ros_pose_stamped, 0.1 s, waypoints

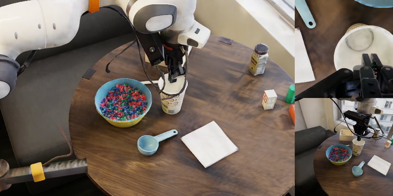R 712 -14 136, -2 0 -100, 2 100 0, 7. Camera 333 -843 1066, 23 63 -75, 94 -34 0
pose: {position: {x: 0.7118, y: -0.0138, z: 0.1357}, orientation: {x: -0.008, y: -1.000, z: 0.002, w: 0.009}}
gripper: {position: 0.0068}

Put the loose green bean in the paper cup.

pose: {position: {x: 0.7134, y: -0.0148, z: 0.0821}, orientation: {x: -0.007, y: -1.000, z: 0.002, w: 0.002}}
gripper: {position: 0.0000}
